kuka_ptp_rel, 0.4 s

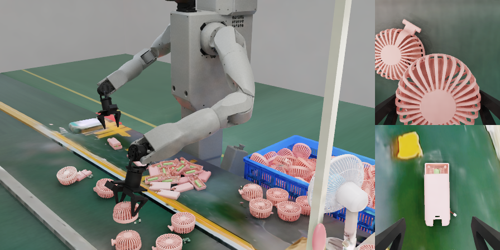R joints 5 -64 21 110 0 -19 62, 401 -295 106, 3 45 -89, 100 -4 1, 73. L joints 38 53 -47 -65 90 54 -25, 683 526 99, 32 6 -94, 20 -98 0, 85. Torso joints -275. Base. Head 21 62. Camera 1190 1745 895, -50 -79 -34, -85 53 0

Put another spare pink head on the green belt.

R: GRIP(73.2)
L: PTP_REL {A1 6.42, A2 -6.65, A3 -6.99, A4 9.61, A5 3.62, A6 -3.40, A7 -2.08}
L: GRIP(43.7)
